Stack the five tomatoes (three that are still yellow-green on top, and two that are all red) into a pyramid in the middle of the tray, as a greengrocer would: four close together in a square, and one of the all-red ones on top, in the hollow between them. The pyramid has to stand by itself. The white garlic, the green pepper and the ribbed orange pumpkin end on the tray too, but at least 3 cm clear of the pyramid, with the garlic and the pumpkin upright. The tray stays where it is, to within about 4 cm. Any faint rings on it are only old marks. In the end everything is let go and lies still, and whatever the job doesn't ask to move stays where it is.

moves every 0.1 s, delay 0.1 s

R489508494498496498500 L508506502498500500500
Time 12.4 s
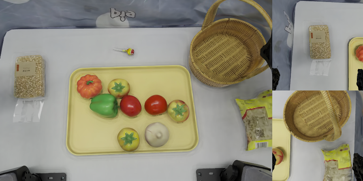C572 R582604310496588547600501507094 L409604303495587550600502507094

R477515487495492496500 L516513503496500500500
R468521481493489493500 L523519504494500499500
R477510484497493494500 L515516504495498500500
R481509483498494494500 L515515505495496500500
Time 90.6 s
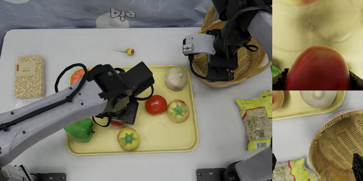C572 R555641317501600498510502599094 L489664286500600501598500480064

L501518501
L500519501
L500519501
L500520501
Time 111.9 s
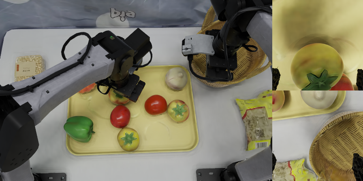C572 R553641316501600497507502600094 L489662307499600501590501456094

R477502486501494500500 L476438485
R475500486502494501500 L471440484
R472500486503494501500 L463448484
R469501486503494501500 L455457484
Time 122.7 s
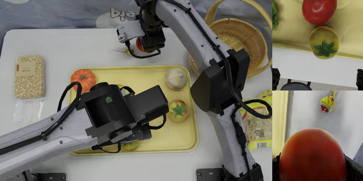C572 R511659346496600506473493596064 L493646269501600500598499522094

R507502507 L509526500500496502500
R507503508 L508527500500496503500
R507503509 L509526500500496503500
R507502509 L507525500500497503500
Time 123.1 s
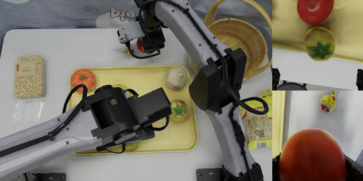C572 R511662346497600505472495596064 L495649269502600501597498525094

R506499508 L505522500500498503500
R506496507 L503520500500498503500
R505495507 L503519500500499503500
R505495507 L502519500500499503500
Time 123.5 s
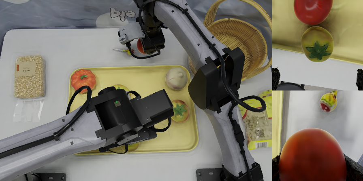C572 R511663347498600504472495596064 L496650269503600501596497527094

R505495507 L502519500500499503500
R506495507 L501519500500499504500
R506495507 L502518500500499503500
R506496506 L501518500500499503500
R506495506 L501518501500500503500
R506496506 L501518501500500504500
R506496506 L502518501500500503500
R506496506 L502517501500500503500
R506496506 L501517501500500503500
R506496506 L501518501500500504500
R505496505 L501518501500500504500
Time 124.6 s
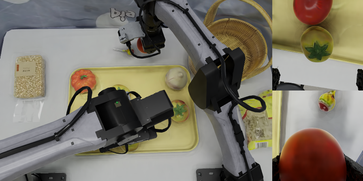C572 R512662347497600505472494596064 L496650269503600501596497527094

R504497504 L501517501500500503500
R503497503 L501517501500500503500
R504498503 L501517501500500503500
R504498503 L501517501500500503500
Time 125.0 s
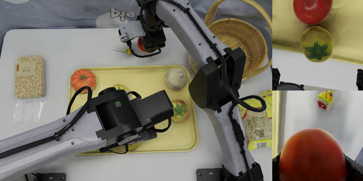C572 R512662348497600506472494596064 L496650269503600501596497527094

R504498503 L501517501500500503500
R504498503 L501515501500500503500
R504498503 L502510501
R504498502 L502504501
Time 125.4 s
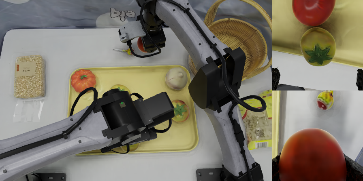C572 R512662348497600506472494596064 L496654268500600500596500527094

R503498503 L501502501
R503498502
R503498502
R503498500 L499502501
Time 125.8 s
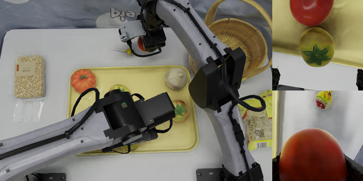C572 R512662348497600506472493596064 L497654269501600500596499527094

R503498500 L499502501
R504509500497500498500 L499517501
R504518500495500497500 L499529501
R504525499493500496500 L499536501
R506520495493500496500 L503525503
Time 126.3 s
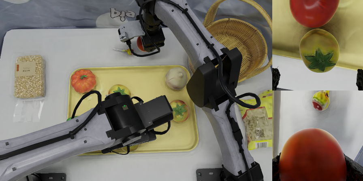C572 R511667350498600504472495596064 L495661268498600499596502527094

R507515493494500497500 L506519504
R507508494496500498500 L507516505502499498500
R507509494497500498500 L504518504
R506508497 L502518503
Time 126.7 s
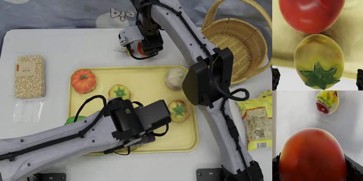C572 R512672348501600499472501596064 L496667268499600499596501527094

R504505500 L501514503
R501498504 L502512503
R501500504 L502510503
R501502504 L501511503
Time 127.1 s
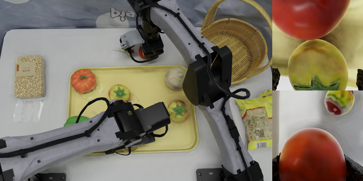C572 R513675347502600497472503596064 L496671268500600499596500527094

R501504504 L500511502
R501505504 L500509502
R501504504 L499506502
R502504503 L500503502
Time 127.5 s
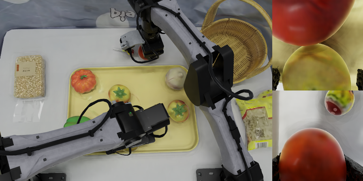C572 R513675347502600498472503596064 L497673268500600499596500527094

R502504503 L499502502
R502504503 L499501502
R502504503 L498501502
R501504503 L498501502
R502504503 L498501502
R501504503 L498501502
R502504503 L498501502
R502504503 L498502502
R502504502 L498501502
R502504503 L498501502
R502504503 L498501502
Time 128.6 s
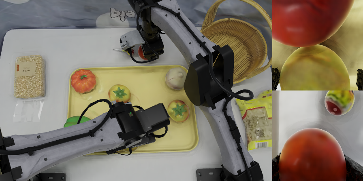C572 R513675347502600498472503596064 L497674268500600499596500527094

R502504503 L498501502
R502504503 L498501502
R502504503 L498501502
R502504503 L498501501
R502504503 L498501501
R502504503
R502504503
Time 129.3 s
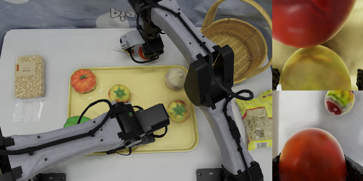C572 R513675347501600498472503596064 L497674268500600500596500527094

R502504502
R502504503500500500531 L500500501501500500495
R502504503500500500531 L500500501501500500495
R502503502500500500518 L500500501500500500490
R502503502 L501500500500500500490
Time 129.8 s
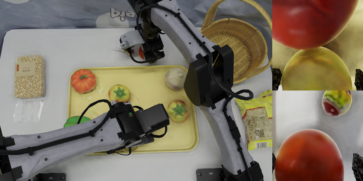C572 R513675347501600498472502596093 L496674269499600500596500527087

R502501502 L501500500500500500490
R502502502 L501500500500500500490
R502502502 L501499500500500500490
R502502502 L501499500500500500490
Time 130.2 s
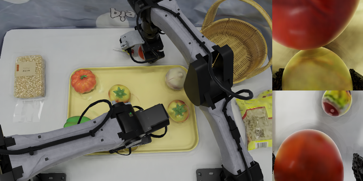C572 R513675348501600499472502596093 L496674268499600500596501528071

R502502502 L501499500500500499490
R502501502 L501499500500500499490
R502502502 L501499500500500499490
R502501502 L501499500500500500495
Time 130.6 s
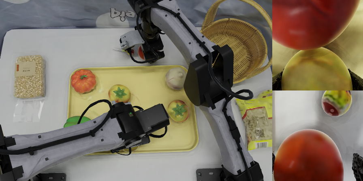C572 R513675348501600499472502596093 L496674268499600500596501528066

R502501501 L501499500500500500495
R502486502502500501500 L501499500500500500495
R502472502504500502500 L501499500500500499505
R501457502506500504500
R501455501507500504500
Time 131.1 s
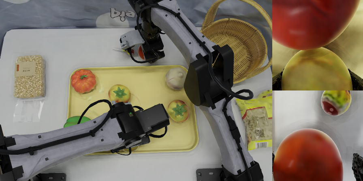C572 R513675348501600499472501596093 L496674268499600500596501528066

R503442499508500505500
R505432497510500505500
R506427495511500505500
R507440494508500504500
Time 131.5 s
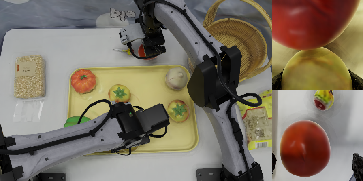C572 R512665349497600506472493596093 L496674268499600500596501528066

R515447486505500502500
R522453480
R528450475
R522454480
